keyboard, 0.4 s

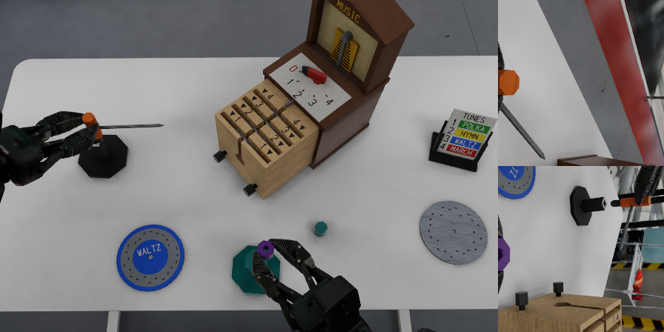R 23 722 198, -54 39 75, 81 0 59, 27. L -291 693 422, 57 45 69, 76 4 -65, 20. Camera 858, -1 90 44, 100 1 0

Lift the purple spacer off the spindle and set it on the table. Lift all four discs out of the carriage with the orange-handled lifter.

R> d40 f19 s8 e15 x27 L> d42 f2 s36 q9 l1 x20
